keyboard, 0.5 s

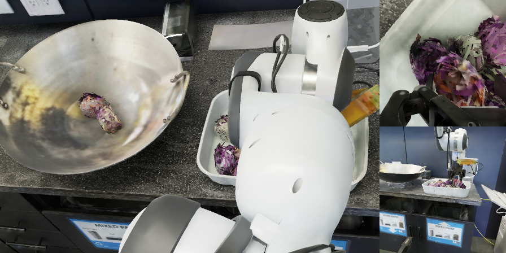R 100 801 552, -1 100 1, -87 0 -50, 79. Camera 873, -17 78 61, 98 21 0

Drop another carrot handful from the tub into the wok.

> r1 x40
